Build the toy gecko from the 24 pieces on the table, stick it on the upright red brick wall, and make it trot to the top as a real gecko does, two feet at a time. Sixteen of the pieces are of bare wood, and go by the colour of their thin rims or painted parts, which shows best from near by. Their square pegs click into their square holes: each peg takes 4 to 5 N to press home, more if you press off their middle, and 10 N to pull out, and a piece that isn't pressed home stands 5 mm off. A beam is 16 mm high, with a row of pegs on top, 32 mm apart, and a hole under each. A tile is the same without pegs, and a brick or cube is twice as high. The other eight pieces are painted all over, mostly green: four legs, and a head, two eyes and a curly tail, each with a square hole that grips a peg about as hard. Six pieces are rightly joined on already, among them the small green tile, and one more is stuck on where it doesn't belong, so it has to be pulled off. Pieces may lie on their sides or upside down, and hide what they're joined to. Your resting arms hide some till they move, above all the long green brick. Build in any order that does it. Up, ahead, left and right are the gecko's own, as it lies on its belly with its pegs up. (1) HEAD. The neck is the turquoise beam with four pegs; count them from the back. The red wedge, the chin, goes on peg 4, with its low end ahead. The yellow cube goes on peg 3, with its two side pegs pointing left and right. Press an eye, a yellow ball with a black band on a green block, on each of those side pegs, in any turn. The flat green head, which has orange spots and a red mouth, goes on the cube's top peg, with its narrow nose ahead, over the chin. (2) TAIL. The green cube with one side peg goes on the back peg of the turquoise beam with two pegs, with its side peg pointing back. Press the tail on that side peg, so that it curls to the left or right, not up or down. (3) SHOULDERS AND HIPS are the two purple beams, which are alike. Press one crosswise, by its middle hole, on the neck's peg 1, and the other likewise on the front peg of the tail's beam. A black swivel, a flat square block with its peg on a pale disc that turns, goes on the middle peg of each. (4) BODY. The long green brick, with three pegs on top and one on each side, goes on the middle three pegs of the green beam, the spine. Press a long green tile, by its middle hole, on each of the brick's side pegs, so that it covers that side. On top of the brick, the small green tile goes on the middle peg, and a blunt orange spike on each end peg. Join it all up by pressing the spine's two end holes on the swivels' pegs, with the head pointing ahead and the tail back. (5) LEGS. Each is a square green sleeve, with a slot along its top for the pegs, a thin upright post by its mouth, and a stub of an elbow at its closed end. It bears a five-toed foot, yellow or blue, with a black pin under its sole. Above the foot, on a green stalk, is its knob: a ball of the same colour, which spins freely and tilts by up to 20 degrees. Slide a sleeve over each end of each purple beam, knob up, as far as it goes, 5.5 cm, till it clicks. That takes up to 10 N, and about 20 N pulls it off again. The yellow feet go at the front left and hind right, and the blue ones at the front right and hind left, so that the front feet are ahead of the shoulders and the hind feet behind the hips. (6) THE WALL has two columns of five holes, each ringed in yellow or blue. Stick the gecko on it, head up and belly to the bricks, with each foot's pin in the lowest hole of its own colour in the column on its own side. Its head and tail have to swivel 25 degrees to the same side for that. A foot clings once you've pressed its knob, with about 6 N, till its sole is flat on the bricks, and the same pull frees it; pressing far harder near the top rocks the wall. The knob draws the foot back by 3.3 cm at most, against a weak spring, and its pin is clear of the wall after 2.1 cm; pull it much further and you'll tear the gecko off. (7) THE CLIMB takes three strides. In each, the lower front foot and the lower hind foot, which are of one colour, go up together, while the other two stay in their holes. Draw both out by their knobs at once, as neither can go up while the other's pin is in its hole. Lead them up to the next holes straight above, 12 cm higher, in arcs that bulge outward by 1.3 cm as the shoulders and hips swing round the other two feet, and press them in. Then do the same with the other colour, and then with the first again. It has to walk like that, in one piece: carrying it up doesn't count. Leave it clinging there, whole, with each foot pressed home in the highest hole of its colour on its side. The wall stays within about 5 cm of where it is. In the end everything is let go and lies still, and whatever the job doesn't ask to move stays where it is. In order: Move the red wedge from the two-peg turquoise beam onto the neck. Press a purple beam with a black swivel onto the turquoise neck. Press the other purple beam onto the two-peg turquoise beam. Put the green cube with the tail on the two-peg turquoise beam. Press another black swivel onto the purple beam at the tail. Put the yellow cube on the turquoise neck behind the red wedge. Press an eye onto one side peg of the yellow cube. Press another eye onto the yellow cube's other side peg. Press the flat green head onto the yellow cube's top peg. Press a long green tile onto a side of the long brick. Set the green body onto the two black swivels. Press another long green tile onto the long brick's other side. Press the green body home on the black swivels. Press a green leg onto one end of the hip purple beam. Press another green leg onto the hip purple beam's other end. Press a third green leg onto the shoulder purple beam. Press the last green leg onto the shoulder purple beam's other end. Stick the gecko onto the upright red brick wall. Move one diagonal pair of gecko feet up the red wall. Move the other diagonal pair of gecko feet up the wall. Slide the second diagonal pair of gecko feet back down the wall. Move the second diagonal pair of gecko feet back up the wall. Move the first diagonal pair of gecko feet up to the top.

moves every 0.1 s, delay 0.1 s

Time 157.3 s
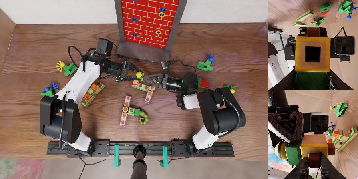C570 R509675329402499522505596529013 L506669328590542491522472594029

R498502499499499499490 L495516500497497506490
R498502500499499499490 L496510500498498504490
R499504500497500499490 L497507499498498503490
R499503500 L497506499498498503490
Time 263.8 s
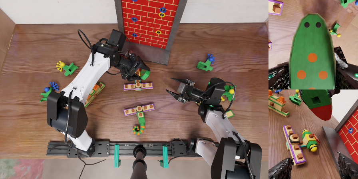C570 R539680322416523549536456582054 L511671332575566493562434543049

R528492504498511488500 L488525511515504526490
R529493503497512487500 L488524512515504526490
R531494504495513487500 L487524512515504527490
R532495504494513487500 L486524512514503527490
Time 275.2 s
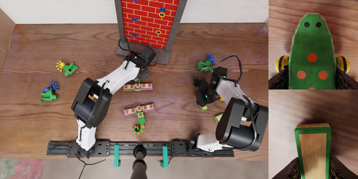C570 R587718312500600500594500535031 L502706347499595532600500504049

L493522486493501502490
L496514493496501501490
L498506498499500500490
L501498504503500498490
L501499503
L501499502
L501499502
L501499502
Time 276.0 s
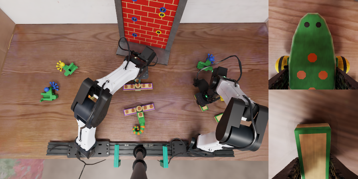C570 R587718312500600500594500535031 L502706348499594533600500504049

L501499502
L501499502
L501499502
L501499502
L501499502
L501499502
L501499502
L501499502
L501499502
L501499502501500498520
L501499502501500498520
L500499501501500499512
L500497501
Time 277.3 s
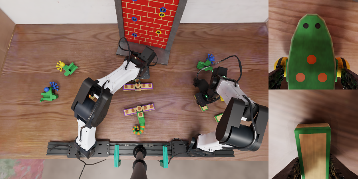C570 R587718312500600500594500535031 L502707348499594533600500504067

L501496501
L501496501
L501495501
L501495501
L501479495
L500463489
L490448482500505498486
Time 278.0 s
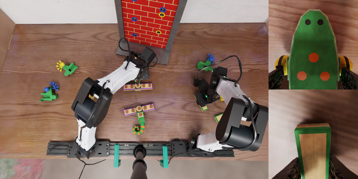C570 R587718312500600500594500535031 L501707346497595530600502504067

L484432482502509496486
L479434485503513495493
L473448488503514495500
L467465485500515497500
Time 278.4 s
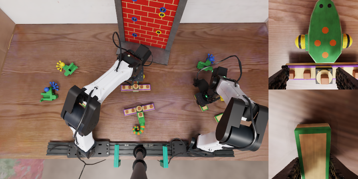C570 R587718312500600500594500535031 L494694339497596526600503497054

L477479486499512498500
L478480486499512498500
L475480484499513498500
L466478481498514498500
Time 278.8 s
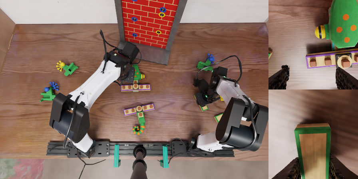C570 R587718312500600500594500535031 L484690335498598522599505487054

L477478488501511497500
L478480488501512497500
L474483484499513498500
L465483481498514499500
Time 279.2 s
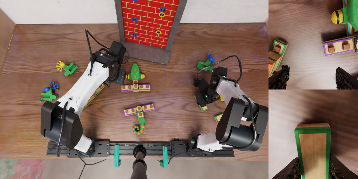C570 R587718312500600500594500535031 L473688331499599517597504478054

L478483487501512497500
L478485488502513497500
L474487484500514498500
L465488481499515499500
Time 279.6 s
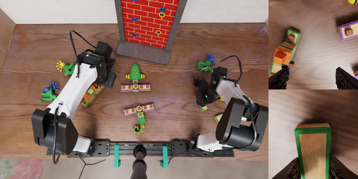C570 R587718312500600500594500535031 L462686327500599512595504469054

L478487488501513498500
L479490488501514498500
L475492486500515498500
L467493483499515499500
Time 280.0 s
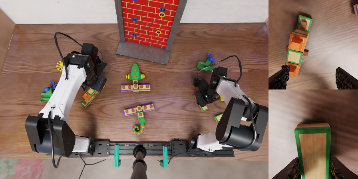C570 R587718312500600500594500535031 L452686323500600506592503460054

L478491488501513499500
L483496489501515499500
L484499490501515499500
L482501489500514499500
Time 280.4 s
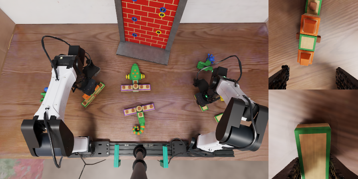C570 R587718312500600500594500535031 L442687319499600501587501450054

L486500492501513499500
L492497494502510499500
L497499497503507499500
L499502499503505499500
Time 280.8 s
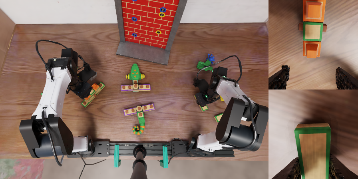C570 R587718312500600500594500535031 L437690316500600497581499442054

L500503500503503499500
L500503500503502499500
L501503500503501499500
L500504500503501500500
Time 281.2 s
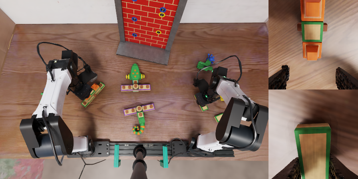C570 R587718312500600500594500535031 L437692316500600497580499439054

L501503500503501500500
hold
L500498500
L500497501503501499500
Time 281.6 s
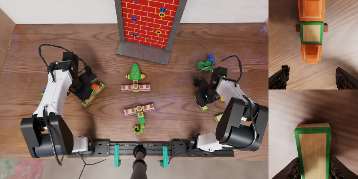C570 R587718312500600500594500535031 L437694315500600497579499439054

L500496501503501499500
L501496501503501500500
L501496501503500500500
L501496501503500499500
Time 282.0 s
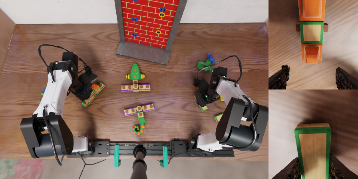C570 R587718312500600500594500535031 L437694315500600497579499439054

L501496501503500499500
L501496501503500500500
L501496501503500500500
L501496501503500499500
L501496501503500499500
L501496501503500500500
L501506502503500499500
L501514502503500499500
L501515500
L501513499
L501510500
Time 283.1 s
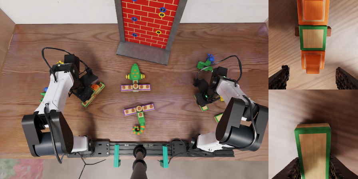C570 R587718312500600500594500535031 L436700316500600498579499439054

L501509500
L501507500
L501504500
L501503501
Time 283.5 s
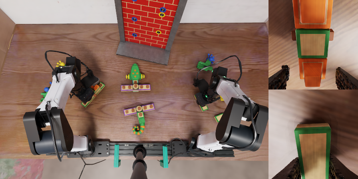C570 R587718312500600500594500535031 L436704315500600498579499439054

L501504501
L501505501
L501504500
hold
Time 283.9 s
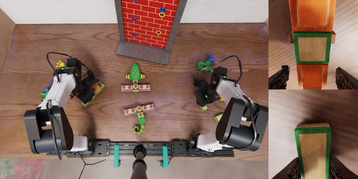C570 R587718312500600500594500535031 L436706315500600498579499439054

L501498501
L501497502
L501497502
L501497502
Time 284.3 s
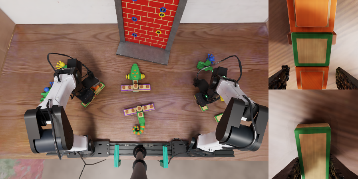C570 R587718312500600500594500535031 L436707315500600498579499439054

L501497501
L502497501
L502497501
L502497502
L502496502
L502496502
L502496502
L502496502
L502496502
L502495502
L502494502
L502494503
L502494503
L502494503
L502494503
L502494503
L502494502
L501496502
L500497502
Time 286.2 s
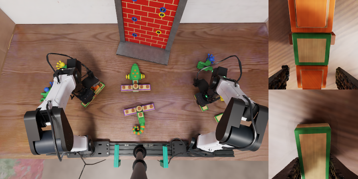C570 R587718312500600500594500535031 L437706316500600499579499439054

L500498502
L500498502
L500498502
L500498502
L500498502
L500498502
L500498502
L500498502
L500498503
L500498503501500501467
L500498502501500501467
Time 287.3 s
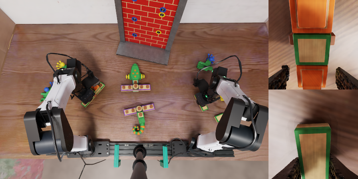C570 R587718312500600500594500535031 L437705316500600500579500439037

L499499501500499501485
L499499501500499501491
L499499501500500501491
L499499501500500501491
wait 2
L499484501
L500469501
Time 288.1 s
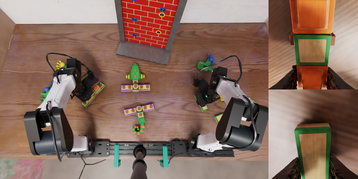C570 R587718312500600500594500535031 L437705315501600499579499439031

L499467505503500501490
L507467507502497495490
L515470503497495488490
L526475502494493481490
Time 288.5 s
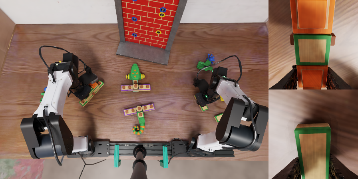C570 R587718312500600500594500535031 L438694315502600497579496439030

L535483504493492477490
L541492502490491475490
L545494501490491474490
L550496501490491474490
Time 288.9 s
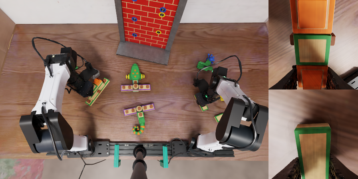C570 R587718312500600500594500535031 L448687314525596489581473448031

L554496501490491473490
L541497501492493480490
L541498500491492480490
L544499499490492479490
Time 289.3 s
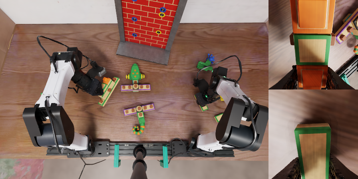C570 R587718312500600500594500535031 L459686314543589485577455454031

L538501499491494482490
L541503497489493480490
L545506495488493479490
L540507492488494481490
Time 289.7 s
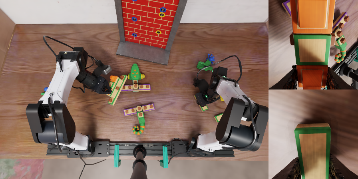C570 R587718312500600500594500535031 L470685315557581484571442461031

L542507490486493480490
L544506492486492479490
L540506491486494481490
L541505489484493480490
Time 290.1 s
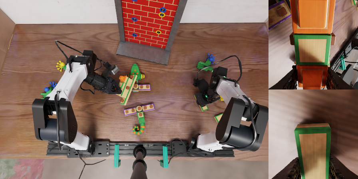C570 R587718312500600500594500535031 L482686315570569482562429467031

L544506490484493478490
L539505489484494481490
L537504486481494481490
L537505488482494481490
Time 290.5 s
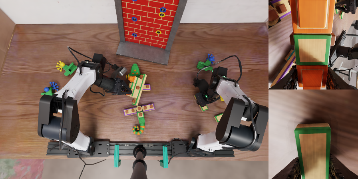C570 R587718312500600500594500535031 L496688315583554484549417473031

R500485500 L534505486481495483490
R499470500 L529504483479496485490
R501467503 L519503484480497489490
R496460515507503498490 L514504484481498491490
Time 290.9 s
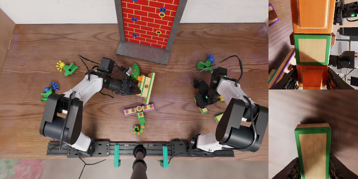C570 R586715308497600494594504535031 L505689315590542485538410478031

R488456516507506499490 L513504485484498492490
R482454514506509500490 L513505485486499492490
R478455516507511501490 L512506484485500493490
R474457515506512501490 L511506484485500493490
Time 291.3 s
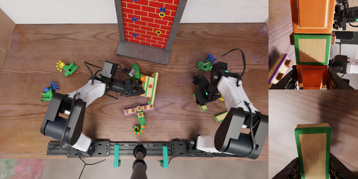C570 R581705309497600494595505532031 L510689315593534486531406484031

R471459514506513502490 L510507485485500494490
R469460514506514502490 L509510483484501495490
R467461513506514502490 L508513484484501496490
R466462512506515502490 L507514484485501497490
